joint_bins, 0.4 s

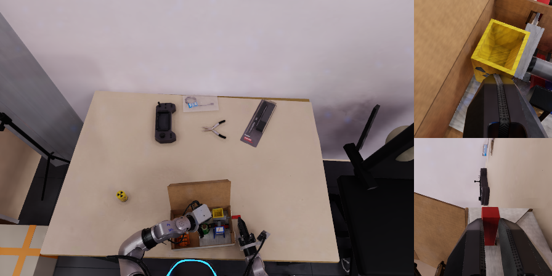R joints 2 3 -34 -14 94 54 -1, 282 -157 59, 94 33 -3, -1 -5 -100, 13. L joints -57 36 -40 -19 -63 60 9, 289 -40 72, 40 -67 -63, -86 -51 0, 0. Camera 67 -23 1098, 48 1 -87, 5 -100 2

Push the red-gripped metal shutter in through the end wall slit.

129 130 129 127 124 129 131 120 129 130 130 125 125 130 129 0
